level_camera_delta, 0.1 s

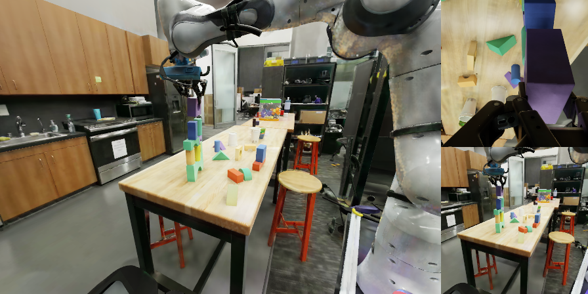R -110 33 732, 10 86 50, -98 -1 21, 38. Camera 373, 0 31 95, 100 0 0

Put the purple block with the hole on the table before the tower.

R502496498498500499462
